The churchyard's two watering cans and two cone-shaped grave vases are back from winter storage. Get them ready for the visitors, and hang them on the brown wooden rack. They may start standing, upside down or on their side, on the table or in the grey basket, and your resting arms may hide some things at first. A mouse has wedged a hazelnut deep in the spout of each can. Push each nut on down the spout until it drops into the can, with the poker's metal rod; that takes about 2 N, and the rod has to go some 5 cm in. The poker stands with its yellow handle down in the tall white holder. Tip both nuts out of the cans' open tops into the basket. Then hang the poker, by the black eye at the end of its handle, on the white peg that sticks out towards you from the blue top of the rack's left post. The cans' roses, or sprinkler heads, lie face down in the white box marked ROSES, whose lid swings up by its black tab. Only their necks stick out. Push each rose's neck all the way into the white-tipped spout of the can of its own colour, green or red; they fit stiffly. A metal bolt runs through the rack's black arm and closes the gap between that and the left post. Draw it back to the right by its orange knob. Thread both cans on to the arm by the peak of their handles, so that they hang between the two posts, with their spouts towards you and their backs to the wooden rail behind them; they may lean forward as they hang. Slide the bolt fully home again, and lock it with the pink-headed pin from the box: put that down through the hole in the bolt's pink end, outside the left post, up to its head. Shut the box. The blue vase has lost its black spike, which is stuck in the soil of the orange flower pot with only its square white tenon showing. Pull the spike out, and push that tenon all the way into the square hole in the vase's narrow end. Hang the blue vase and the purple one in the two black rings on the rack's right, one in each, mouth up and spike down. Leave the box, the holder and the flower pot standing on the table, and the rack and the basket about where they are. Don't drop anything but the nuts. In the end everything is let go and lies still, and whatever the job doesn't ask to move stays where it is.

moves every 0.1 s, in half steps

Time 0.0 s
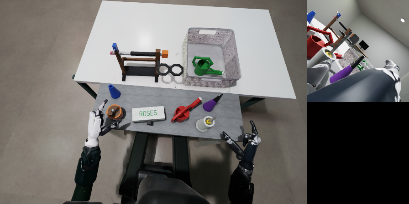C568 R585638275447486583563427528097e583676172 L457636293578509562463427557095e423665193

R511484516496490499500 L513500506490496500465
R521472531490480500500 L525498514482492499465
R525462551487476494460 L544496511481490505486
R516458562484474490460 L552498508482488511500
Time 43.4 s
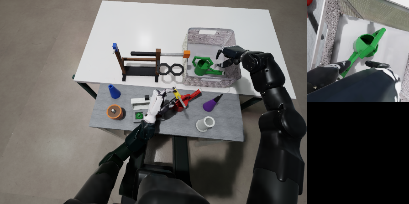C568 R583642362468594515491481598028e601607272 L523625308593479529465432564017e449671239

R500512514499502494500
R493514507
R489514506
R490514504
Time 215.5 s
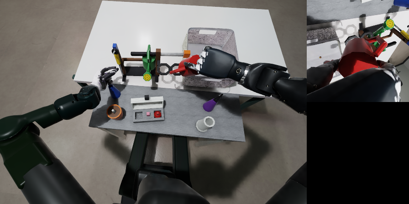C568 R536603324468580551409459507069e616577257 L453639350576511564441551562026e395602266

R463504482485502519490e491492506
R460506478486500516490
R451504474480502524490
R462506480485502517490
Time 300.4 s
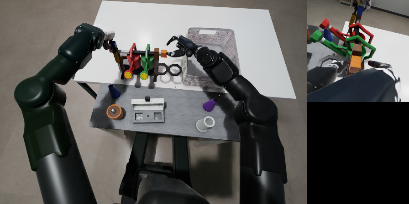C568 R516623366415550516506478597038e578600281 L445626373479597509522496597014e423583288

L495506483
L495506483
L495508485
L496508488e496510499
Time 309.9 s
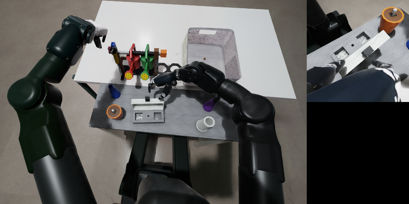C568 R500647317461576448422503562053e576600281 L438621371477597505520500598030e421582287

R494520489 L511492504
R496520490 L511490504
R497518492 L513490504
R495518493 L513492504
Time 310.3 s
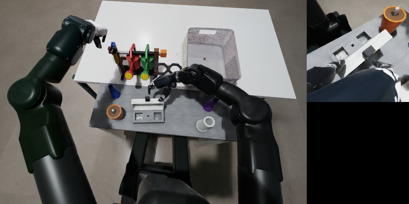C568 R500650317460575447422503562053e576603281 L438621371477597505520500598030e421582287

R495514495 L515492504
R495508495 L513490504
R495504497e496514501 L513490504
R497502496e496514501 L515492504
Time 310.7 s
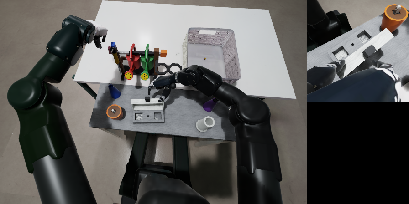C568 R500651316461575447421502562053e576604281 L438621371477597505520500598030e421582287

R495504497 L515492504
R498506498 L513490504
R498504498 L513490504
L515492504
L513492504
L513490504
L513490504
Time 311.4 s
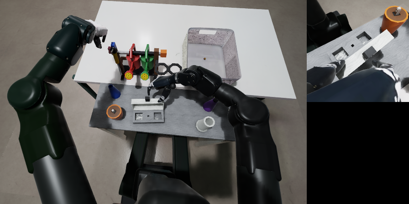C568 R500651316460575447421502561053e576605281 L438621371477597505520500598030e421582287

L513490504
L513492504
L515492504
L512492502
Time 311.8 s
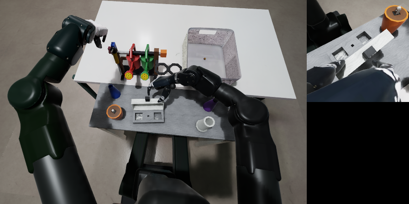C568 R499652316461575447421503562053e576605281 L438621371477597505521500598031e421582287

L511492502
L509492503
L509492503
L509492503
L507494503
L506496501
L506496501
L504496501
L504496501
L505494503
L505494503
R499496482500498498500 L505496503
R496492462 L506496501
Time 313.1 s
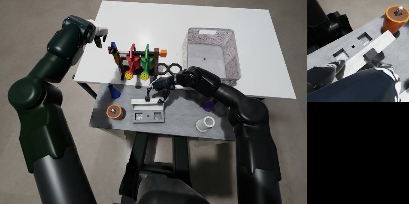C568 R499652313461575446421504561053e577605281 L439621371477597505521500598031e421582287

R496482442 L506496501
R505476434 L506496501
R508484428 L505494503
R508494426 L505494503
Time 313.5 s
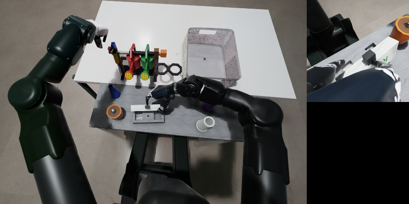C568 R498649301462575446421503561053e584603279 L439621371477597505521500598031e421582287

R508508428 L504494501
R506520428 L506496501
R507518454 L504496501
R506524463 L504496501
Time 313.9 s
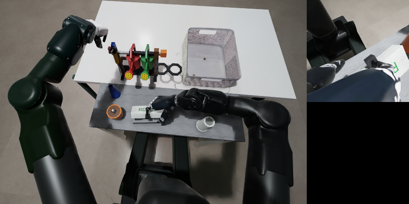C568 R498652290462575446420503560053e589604278 L439621371477597505521500598031e421582287

R503528469 L505494503
R504532465 L505494503
R506532473e504500499 L504496501
R505528481e500492500 L506496501
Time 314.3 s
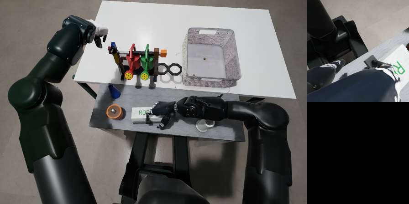C568 R499658285461575446421503561053e590606277 L439621371477597505521500598031e421582287

R506522485 L504494501
R502510488 L505494503
R500504490 L504496501
R501508492e496484503 L504496501
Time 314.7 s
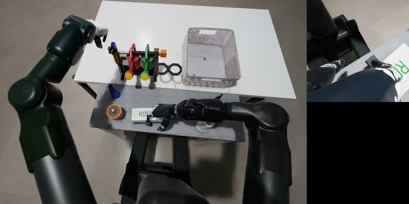C568 R499660283461575446421504562053e589606277 L439621371477597505521500598031e421582287

R501512492e494482503 L504496501
R500510490 L505494503
R500510488 L505494503
R500508488 L504494501
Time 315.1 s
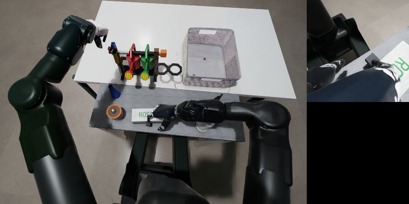C568 R499662283461576448422503562053e589604278 L439621371477597505521500598031e421582287

R500506490e496494503 L506496501
R500506490e496494503 L504496501
R500506490 L504496501
R500506490 L504494501
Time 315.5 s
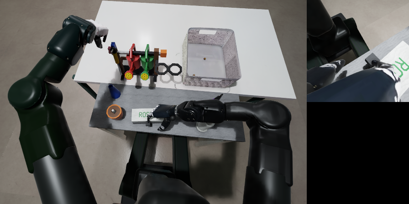C568 R499662283461576448422502562053e589603278 L439621371478597505521500598031e421582287

R500506490 L505494503
R500506490 L505494503
R500506488 L504494501
R500506490 L504496501
R500506490 L504496501
R500506488 L504496501
R500506488 L505494503
R500506490 L504494501
R500506490 L504494501
R500506488 L504496501
R500506490 L504496501
R500506490 L504496501
R500506488 L505494503
R500506488 L503494504
R500506490 L502496502
R500506490 L504498501
R500506488 L504498501
R500506490 L502496502
R500506490 L502496502
R500506488 L504496501
R500488488 L504496501
R500470490 L502496502
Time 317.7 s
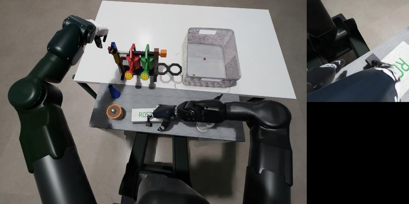C568 R499661282461575447422504562053e589602278 L439621371478597505521500598031e421582287

R509456503 L502496502
R513444520e508442497 L502496502
R511460518e506454497 L502496502
R504476512 L502496502
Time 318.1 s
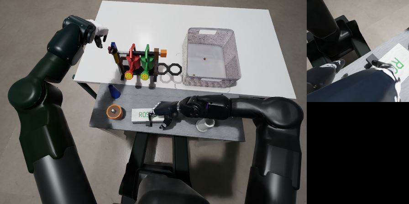C568 R501655284462576447421505562053e589595277 L439621371478597505521500598031e421582287

R500490498
R499494496
R497494494
R497492494
R497492494
R497494494
R497494494
R497492494
R497492496
R497494494
R497494494
R497494494
R497492494
R497492494
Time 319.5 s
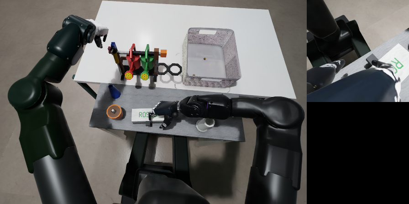C568 R501654284463576446421504561054e589595277 L439620371478597505521500598031e421582287

R498494498
R497494496
R497496496
R497496496
R497496496
R499496496
R500496498
R500496498
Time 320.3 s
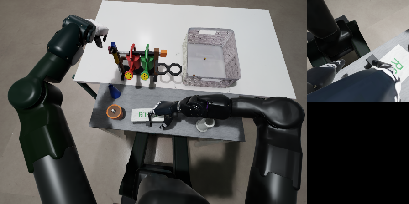C568 R501654284462575446421504561054e590595277 L439620371478597505521500598031e420582287

R500496498
L499508482498500488500
L498514464494502479500
L485526446491502469523
L473540436488502465523
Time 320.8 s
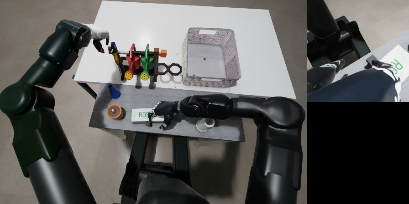C568 R501654284462575446421504561054e590595277 L442621366491600503525499597041e415583284

L475532458492500479513
L475538458491500479500
L487544447489502471500
L483540456492502479500
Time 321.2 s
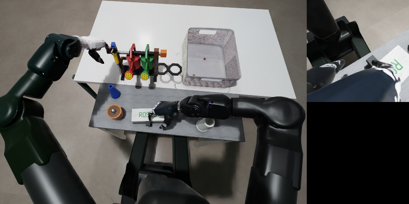C568 R501654284462575446421504561054e590594277 L441628356511599497527500596051e404589276

L474550456491500479500
L486554450490502473500
L484554452490502477500
L480560453491500479500
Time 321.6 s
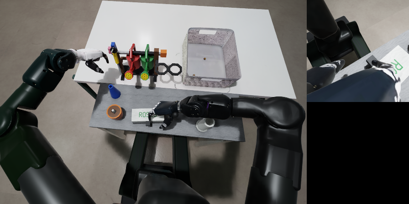C568 R501654284462575446421504561054e590594277 L440636348528596492529499596051e397595270

L486562450490502475500
L484562450490502477500
L483558458491500483500e478542467
L489550467494500487500e486538474
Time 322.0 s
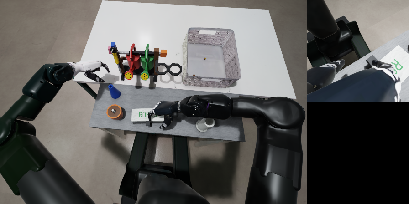C568 R501654284462575446421504561054e590594277 L439644341540591488531499595051e393600264

L493544473494500487500
L498538476494500489500
L501530484495500495500
L502524489
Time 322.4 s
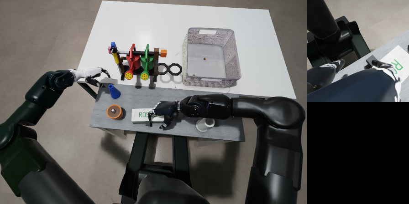C568 R501654284462575446421504561054e590594277 L438650337545588486531500595051e391605261

L507520493
L507520493499500496500
L505520493
L503522491
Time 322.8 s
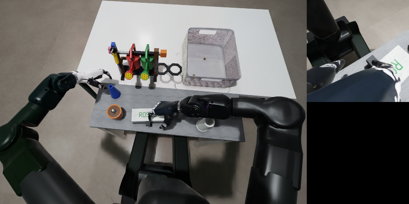C568 R501654284462575446421504561054e590594277 L439653337546587486531499595051e391606261

L503516493
L501510496
L500506498
L500504498
L500504498
L500504498
L498504498
L498504498
L498504498
L500504498
L500504498
L498504498
L500504498
L498504498
hold
L498504498
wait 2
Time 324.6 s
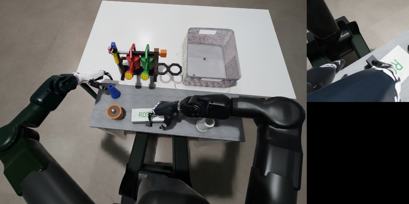C568 R501654284462575446421504561054e590594277 L440654336547587485531499595051e391607261

hold
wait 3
L503510493
L505518491
L504524487
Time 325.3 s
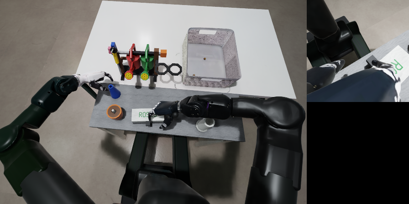C568 R501654284462575446421504561054e590594277 L440656335547587486532499595051e391608260

L504522489496500501500
L507518491
L507516495
L508516497
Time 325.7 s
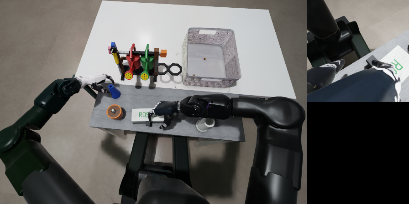C568 R501654284462575446421504561054e590594277 L441659334546587484532500595051e391609260

L508516497
L508512497
L504506497500500500460
L502502500500500500460
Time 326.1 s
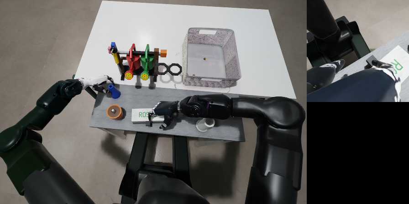C568 R501654284462575446421504561054e590594277 L442661333546587484532500595034e392610260

L502502500500500500466
L500500500500500500473
L500500500500500498473
L502500500500500498473
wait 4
R500486512501506506500 L502472500
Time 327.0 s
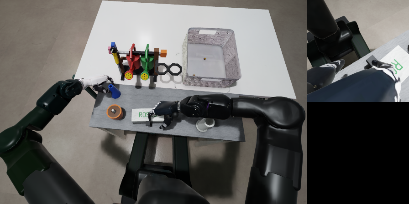C568 R501654284462575446421504561054e590594277 L442661333547587484532500595032e391610259

R498472523502512512500 L500442500
R499476520502512512500 L498444500
R502478522500514512519 L502432498506500501490
R502476524498516514519e517490491 L511430480506504501490
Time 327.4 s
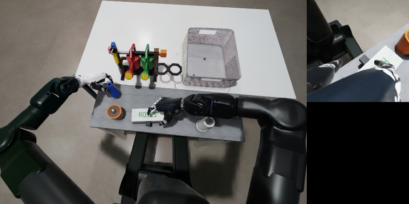C568 R500649288452572450425497566063e593594276 L443654332547587484532500595032e390606259

R503472530501520516510e517486491 L516422473508506499490
R503480520501512508500 L507442483506502501490
R503480518502510510500 L511446482506504501490
R500474524502514514500 L522440476508506499490
